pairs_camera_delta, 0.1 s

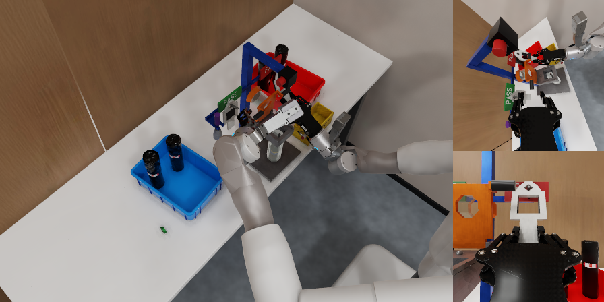R 183 -158 1294, -65 -76 -3, 70 -60 39, 26. L 73 -80 1136, 20 -34 92, 59 79 17, 45. Camera 1183, 0 -55 -84

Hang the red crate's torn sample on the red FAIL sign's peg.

R: position x=-5 y=-5 z=+3 rotation rx=+0.1 ry=+0.0 rz=+0.2 grip=-26 | L: position x=+0 y=+0 z=+0 grip=+1
